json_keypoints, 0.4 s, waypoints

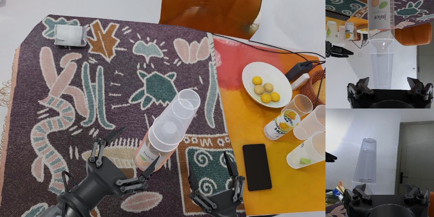R 347 -120 217, 95 23 22, 21 -97 11, 89. L 371 44 272, 67 -74 -8, 74 67 0, 89. Camera 146 192 865, 43 -29 -85, -13 -96 26
{"right": {"points": [233.5, -147.4, 191.2, 336.0, -67.0, 211.1, 358.8, -172.5, 223.4]}, "left": {"points": [291.3, 132.5, 281.5, 411.8, 80.0, 272.1, 330.8, 7.2, 271.8]}}

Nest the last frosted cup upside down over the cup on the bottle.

{"right": {"points": [233.7, -148.0, 190.7, 335.9, -67.0, 210.9, 359.1, -173.3, 223.0]}, "left": {"points": [279.5, 168.0, 291.8, 399.9, 114.9, 283.4, 318.2, 42.2, 283.3]}}
